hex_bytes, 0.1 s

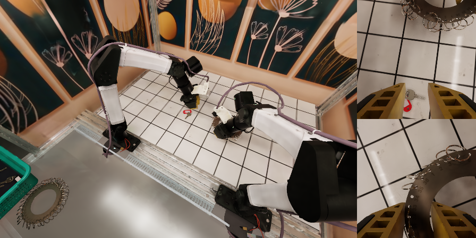R 189 556 366, -30 90 33, 78 3 63, 29. L 91 526 500, 50 85 -16, -34 2 -94, 25. Camera 637, 0 79 62, 100 0 0

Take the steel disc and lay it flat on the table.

6E485C7AF7D27EB87CFFF7A18327EC8D982E6FEBD4
